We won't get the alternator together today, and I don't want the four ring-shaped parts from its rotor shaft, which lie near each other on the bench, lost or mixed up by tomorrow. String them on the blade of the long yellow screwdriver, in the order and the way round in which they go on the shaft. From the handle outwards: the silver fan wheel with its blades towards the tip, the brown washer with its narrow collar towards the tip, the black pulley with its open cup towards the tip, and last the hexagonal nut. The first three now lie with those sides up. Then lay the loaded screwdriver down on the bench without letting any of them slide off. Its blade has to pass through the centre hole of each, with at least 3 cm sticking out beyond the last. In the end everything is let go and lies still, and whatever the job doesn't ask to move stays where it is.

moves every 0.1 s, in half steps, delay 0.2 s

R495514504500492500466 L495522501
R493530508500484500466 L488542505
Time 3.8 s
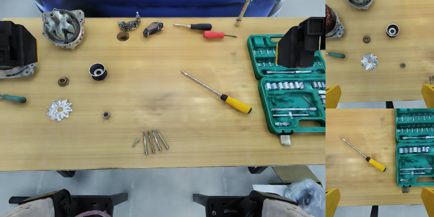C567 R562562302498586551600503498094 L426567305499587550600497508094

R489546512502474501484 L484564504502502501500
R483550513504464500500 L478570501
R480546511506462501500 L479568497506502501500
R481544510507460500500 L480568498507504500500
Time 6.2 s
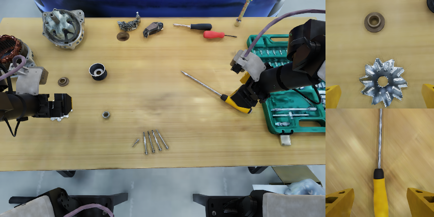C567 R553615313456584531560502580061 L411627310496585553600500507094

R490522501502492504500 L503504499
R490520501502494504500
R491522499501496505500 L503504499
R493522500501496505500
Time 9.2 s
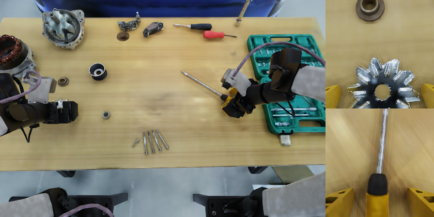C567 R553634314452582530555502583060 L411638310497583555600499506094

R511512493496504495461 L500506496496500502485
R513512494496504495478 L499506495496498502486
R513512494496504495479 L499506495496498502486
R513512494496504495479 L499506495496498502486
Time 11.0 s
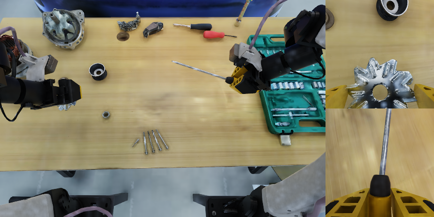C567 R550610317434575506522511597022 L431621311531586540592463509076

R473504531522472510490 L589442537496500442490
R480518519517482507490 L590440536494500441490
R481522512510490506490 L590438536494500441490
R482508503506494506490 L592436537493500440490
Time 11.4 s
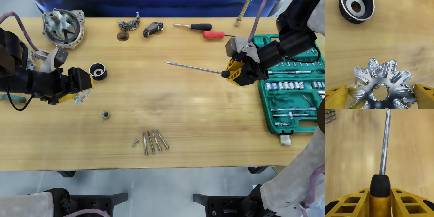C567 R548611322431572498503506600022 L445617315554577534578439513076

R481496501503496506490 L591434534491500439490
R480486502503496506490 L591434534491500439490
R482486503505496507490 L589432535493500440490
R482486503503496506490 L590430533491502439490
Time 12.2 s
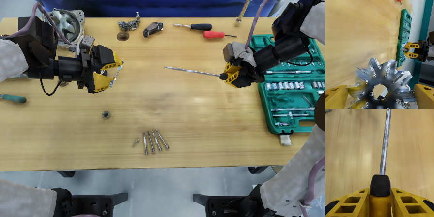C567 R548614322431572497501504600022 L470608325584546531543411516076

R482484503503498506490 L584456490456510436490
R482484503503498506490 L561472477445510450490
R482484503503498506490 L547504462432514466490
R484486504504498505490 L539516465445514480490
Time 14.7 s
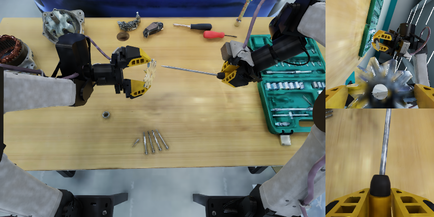C567 R546613322429570497499504600022 L493607322597514517506408539076

R501492503 L506496494
R501492503 L506496494
R501492503 L506496494
R501492503 L506496494
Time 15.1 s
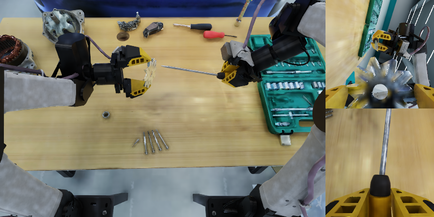C567 R546613322429570497499504600022 L493607322598513518506408538076

R501492503 L506496494
R501492503 L503498495
R501492503 L502498497
R501492503 L502498497
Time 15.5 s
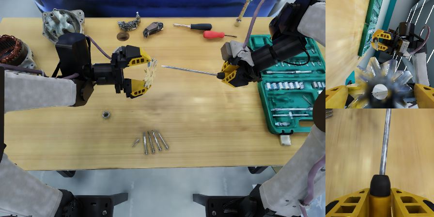C567 R546613322429570497499504600022 L494607322598513517506408539076

R501492503 L504496498
R500492504 L504496498
R500492504 L502498497
R500492504 L504498498
R501492503 L504498498
R501494503 L504496498
R500494504 L502496497
R501494503 L507506520503488506490
R501494503 L512514544505474515490
R501494503 L518522561510460522490
R501494503 L520524574513450526490
R501494503 L521518565514456524490
R501494503 L521514549511466518490
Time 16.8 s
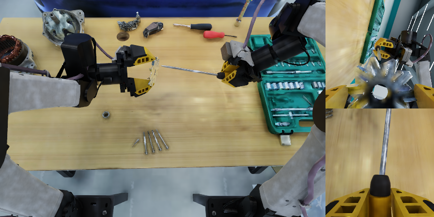C567 R546613322429570497499504600022 L496609326595519526508408538076

R501494503 L520508534508476514490
R501494503 L519502523508484509490
R501494503 L531502513508488509490
R501496503 L538502510508488509490
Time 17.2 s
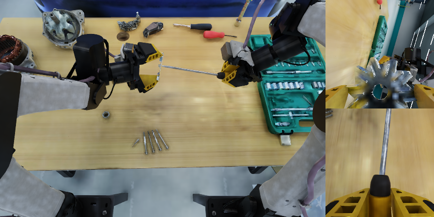C567 R546613322429570497500504600022 L500612331588525540511407535076

L552504509511484513490
L563504506513480514490
L558504508513478514490
L547504511513476514490
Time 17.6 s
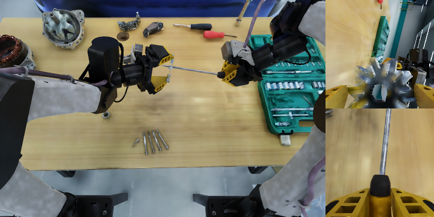C567 R546613322429571498499503600022 L509613331585528544515406531076

L524508514506478513518
L510508515503480511518
L498510515501484510513
L494512515499486509500
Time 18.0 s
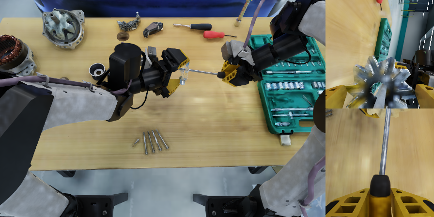C567 R546613322429571498499502600022 L516614330581531550518406529086

L470490513500494500500
L447468511499504490500
L455468506501506491500
L444458509501510489500
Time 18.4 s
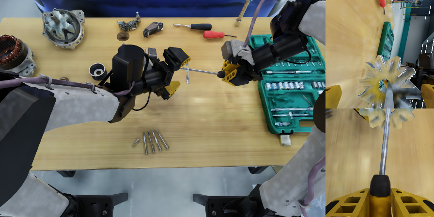C567 R546612322429571498499502600022 L515616331579533552519407530093

L439450506502516488500
L424442512506518485500
L444444509510516487500
L450444503513518501500
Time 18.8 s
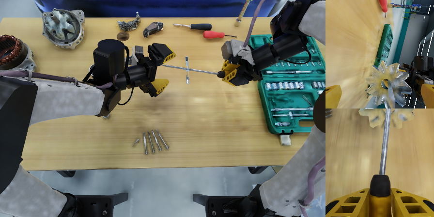C567 R546612322429571498499502600022 L504615333581532549515408535093

L441446503516518512500
L428438514526514515500
L428450517533512523500
L436476507529512530500
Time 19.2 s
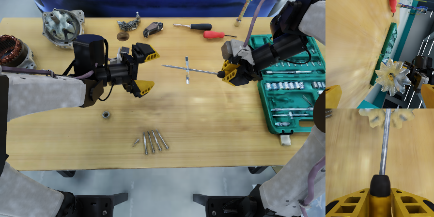C567 R546612322429571498499502600022 L491616332583538541519411542093

L447488504528512532500
L434476515535512536500
L419464525540510543500
L433458533541508537500
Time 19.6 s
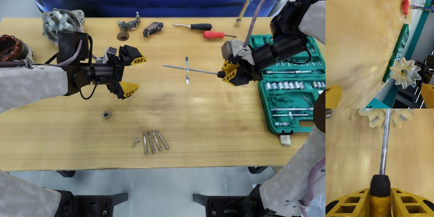C567 R546612322429571498499502600022 L482620328579550535534416543093

L429458535543508541500
L420464530538510547500
L430464527533506539500
L422464531535508543471
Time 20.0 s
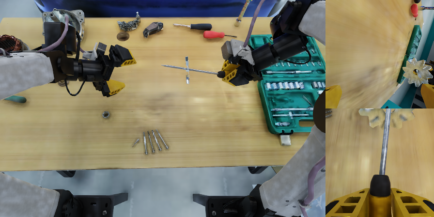C567 R546612322429571498499502600022 L472620329573559535547420536093

L414468525532508548471
L428466526530506540486
L420468528530506545500
L411468523528508548500
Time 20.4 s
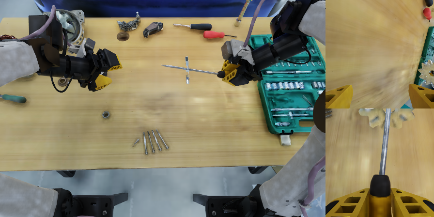C567 R546612322429571498499502600022 L460621331561569538564428528065

L423466523526506540500
L415466523525506544500
L410468520522508550500
L423466518522506542500
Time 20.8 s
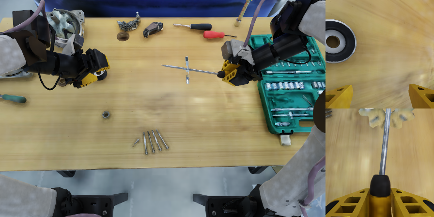C567 R546612322429571498499502600022 L450621332550577540576439522065

L415466520523506545500
L408468516522506550500
L419464516520506541500
L412462517520506546500
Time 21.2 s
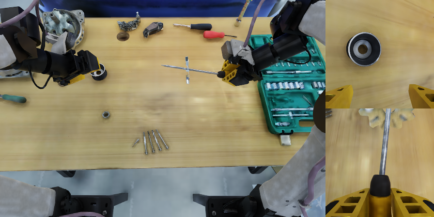C567 R546612322429571498499502600022 L438622333537583543587453517065

L404460519521506551500
L419460516519504543500
L411460518519504548500
L409460517519506548500
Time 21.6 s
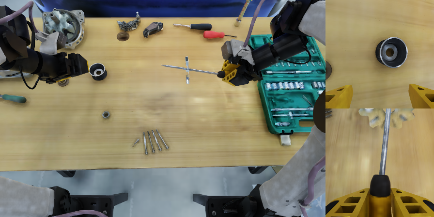C567 R546612322429571498499502600022 L429623333525586545593466513065

L418460515516504544500
L427472511515504538500
L437482510515504534500
L444492505511502529500
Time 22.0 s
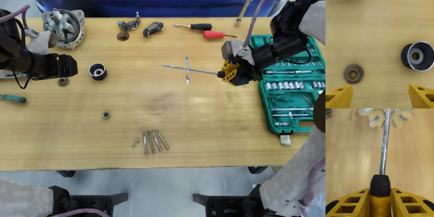C567 R546612322429571498499502600022 L418622336510586550598484508065

L453502494504500525500
L464496495502500520500
L471498495503500515500
L475502495501498510500
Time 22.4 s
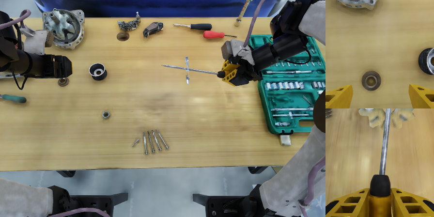C567 R546612322429571498499502600022 L412623337503585553600493506065

L481508494500498507500
L481510496500498507500
L482514495499498506500
L482514495499496506500
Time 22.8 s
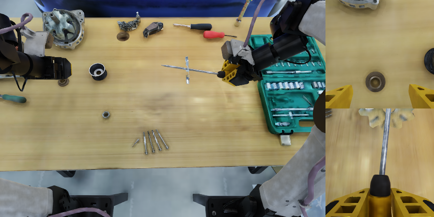C567 R546612322429571498499502600022 L411624337501584555600496505065

L483512493497496505500
L483508493497496505500
L482504495497496505500
L484502496497496505500
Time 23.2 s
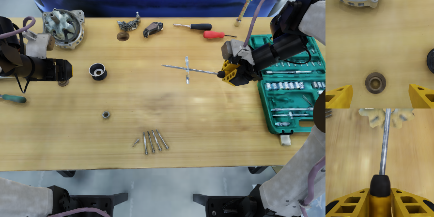C567 R546612322429571498499502600022 L411626337501584555600496505065

L484502496499496506500
L484502496499496506500
L484502496
L484500496
L484500496
L486500497
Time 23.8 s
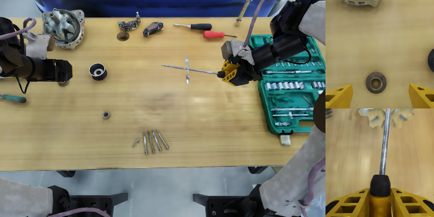C567 R546612322429571498499502600022 L411626337500584555600497505065

L486500497
L484500496
L484500496
L476520493497496505500
L468542488498494508500
L469562487496494507500
L477572484493496505500
L484558488494498506500
L484544491494498506500
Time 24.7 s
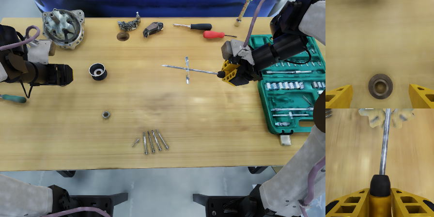C567 R546612322429571498499502600022 L409634337498583555600498506065

L483522493497498505500
L482508495497498505500
L484506491497496505460
L483506493497496505460
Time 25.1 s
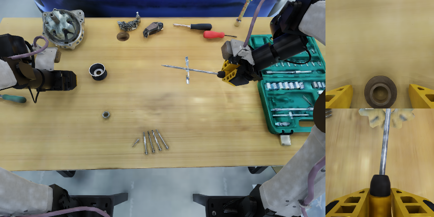C567 R546612322429571498499502600022 L409639337498584555600498506065

L486506492495496504469
L486506492495496504477
L486506492497496505477
L486506492497496505477
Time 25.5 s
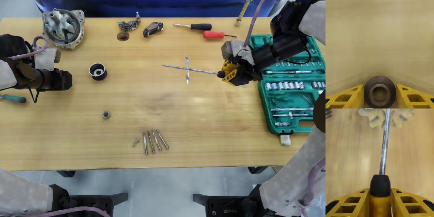C567 R546612322429571498499502600022 L408639337498583555600498506035

L492472493496498502490
L501436494497500501490
L513396498499500495490
L519364511506500490490
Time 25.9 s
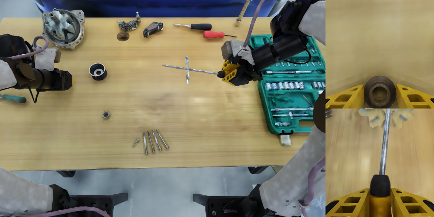C567 R546612322429571498499502600022 L410639334500586551600497506035

L533366531512498479490
L553388533513498469490
L572420523508498458490
L582436517503498454490
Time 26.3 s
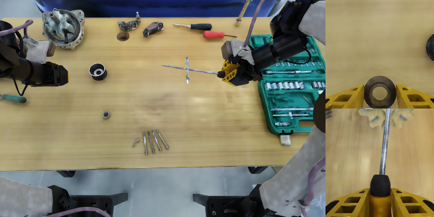C567 R546612322429571498499502600022 L414626333508588546599487507035

L583434520503498451490
L585432521503498451490
L587438517501498450490
L589444514498498448490
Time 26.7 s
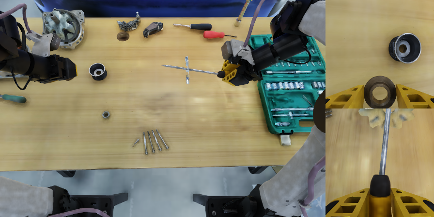C567 R546612322429571498499502600022 L426623332526586543594467509035

L588446511497498445490
L587446513497498445490
L588448511495500444490
L590448508492500445490
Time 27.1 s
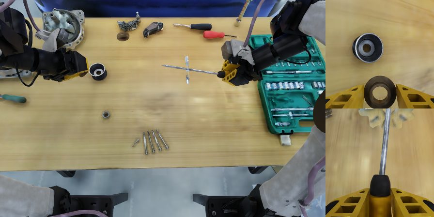C567 R546612322429571498499502600022 L439618332546579541583445512035

L591448506491500444490
L589448505491500444490
L589452502489500443490
L589460493485500441490
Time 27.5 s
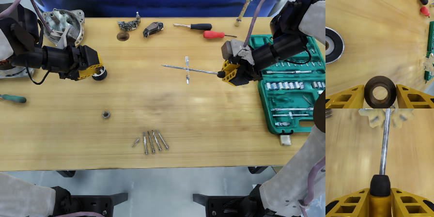C567 R546612322429571498499502600022 L453613333564566538567427514035

L590462487481500441490
L590460484476502440490
L587456481475502439490
L585452480473502438490
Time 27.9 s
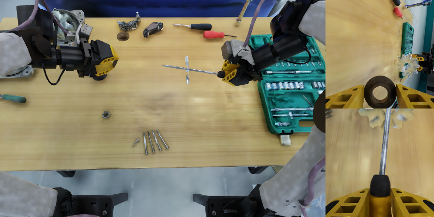C567 R546612322429571498499502600022 L468609334579548537546413515035

L585454473466504439490
L581456468459506442490
L556470470455506458490
L539504467447508472490
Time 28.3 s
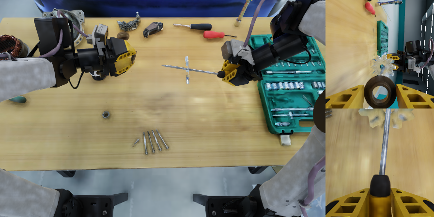C567 R546612322429571498499502600022 L482603335590523537521403509035

L528526475456506484490
L527526476468508491490
L525520480478508494490
L520512486489506496490
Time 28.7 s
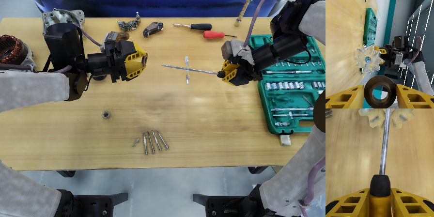C567 R546612322429571498499502600022 L490604330594516530507404529035

L514510487492506498490
L512512486492506498490
L511512488494506499490
L512514486494506499490
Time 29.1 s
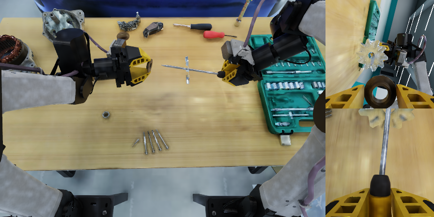C567 R546612322429571498499502600022 L493606328595515527506406533035

L514512487494506499490
L510508490496504500490
L508504493
L505500496
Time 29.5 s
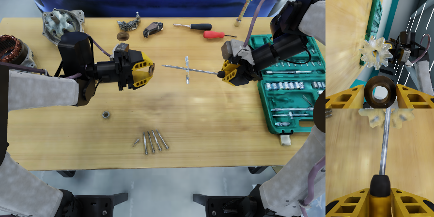C567 R546612322429571498499502600022 L494608326596516524507407535035

L504500498
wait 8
L504504521506486506490
L509510544509472512490
L518514554512464516490
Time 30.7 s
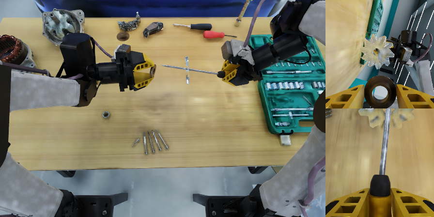C567 R546612322429571498499502600022 L495608325596516524507407536035

L519516555512460519490
L518512545510468515490
L513508533507476511490
L521504519508484509490
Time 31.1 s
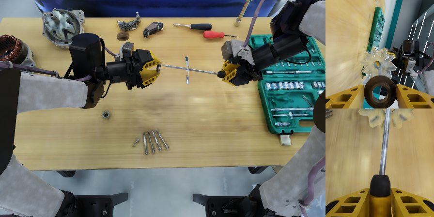C567 R546613322429571498499502600022 L499610330591521535509406532035

L530502512509488508490
L541502512511484509490
L553504512512482511490
L551508511511478513490
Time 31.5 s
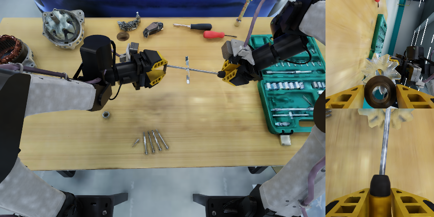C567 R546612322429571498500502600022 L505611331588524541512405530035

L543506513511476513490
L523506516507480511540
L509508517505482507540
L497508517503484506534
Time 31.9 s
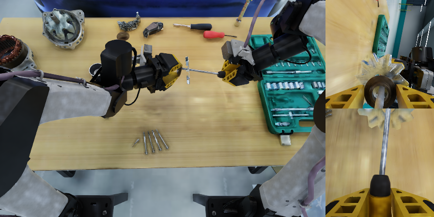C567 R546613322429571498499502600022 L513613330585528545516405528041

L492510518500486507508
L466496515498494499500
L442480513498502492500
L424466516501506489500
